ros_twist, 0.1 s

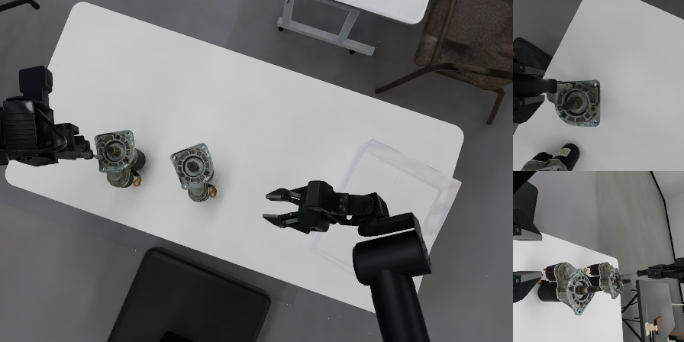R 452 -121 285, -26 82 -50, 96 21 -17, 35. L 412 301 299, -3 -2 -100, 51 -86 0, 23. Camera 430 -98 1156, 9 4 -99, 36 -93 0

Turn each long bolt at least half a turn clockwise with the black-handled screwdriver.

right_twist: {linear: {x: 0.000, y: 0.000, z: 0.000}, angular: {x: 0.00, y: 0.00, z: 0.00}}
right_gripper: {position: 0.035}
left_twist: {linear: {x: 0.000, y: 0.000, z: 0.000}, angular: {x: 0.00, y: 0.00, z: 0.00}}
left_gripper: {position: 0.000}
